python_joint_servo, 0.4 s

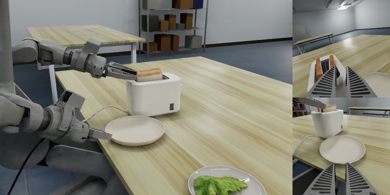R joints -155 -43 -10 -147 13 -12 -16, 263 -87 56, 77 37 -53, 43 -90 0, 30. L joints 130 11 3 -151 11 28 -20, 446 99 191, 88 -38 -28, -44 -87 -21, 29. Camera 37 -877 483, 41 85 -34, 90 -43 0
right.servo_j([-2.699, -0.748, -0.170, -2.571, 0.220, -0.215, -0.280])
right.gripper.move(0.030)
left.servo_j([2.264, 0.196, 0.048, -2.642, 0.200, 0.483, -0.349])
left.gripper.move(0.029)

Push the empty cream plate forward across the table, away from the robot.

right.gripper.move(0.031)
left.servo_j([2.116, 0.321, -0.111, -2.679, 0.054, 0.689, -0.659])
left.gripper.move(0.031)
